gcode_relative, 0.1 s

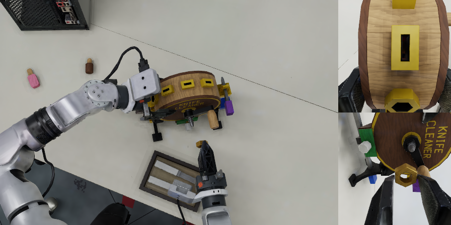R 299 -43 123, 87 49 -11, 12 -1 99, 24. L 370 70 155, 48 -71 -51, -83 -55 -1, 62. Camera 105 -38 942, 28 11 -95, 37 -93 0

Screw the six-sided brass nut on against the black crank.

T1 G91 G1 X5.7 Y4.7 Z0.7 A0.0 B-0.7 C0.4 S0.0
T2 G91 G1 X0.0 Y0.0 Z0.0 A0.0 B0.0 C0.0 S21.7
